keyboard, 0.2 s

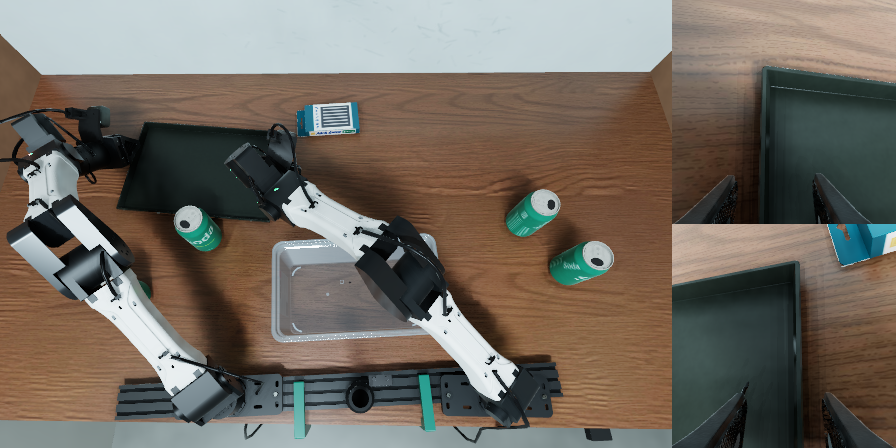R -150 761 431, -12 67 73, 96 27 -9, 38. L -496 761 487, 24 67 70, 96 -26 -9, 37. Camera 808, -2 94 35, 100 2 0

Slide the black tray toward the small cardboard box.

R> a2 f13 w5 x6 L> d3 f14 w5 x7
